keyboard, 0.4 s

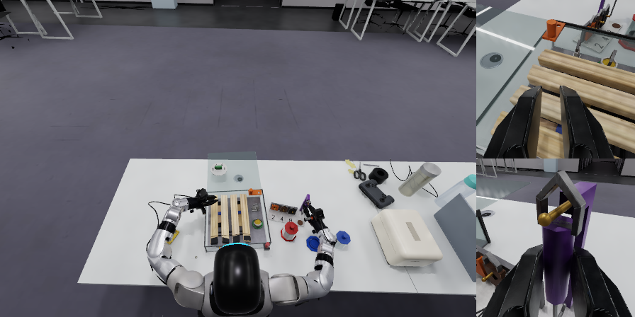R 338 904 480, -29 10 95, 96 0 29, 17. L -89 866 489, 83 38 40, 44 -1 -90, 13. Camera 1027, 1 76 65, 100 -2 0

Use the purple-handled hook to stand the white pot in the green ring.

R> f6 w1 x17 L> x1
